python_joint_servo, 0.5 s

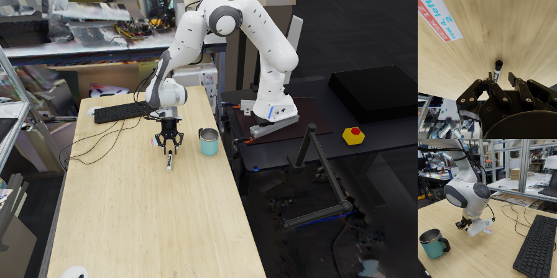R joints 4 40 -1 -122 79 141 -152, 512 117 34, 8 60 -79, -99 16 3, 46. Camera 504 1049 1050, -13 -69 -71, -98 19 0
arm.servo_j([0.063, 0.692, -0.017, -2.132, 1.386, 2.464, -2.657])
arm.gripper.move(0.046)

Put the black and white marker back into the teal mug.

arm.servo_j([0.031, 0.752, 0.016, -2.089, 1.418, 2.480, -2.713])
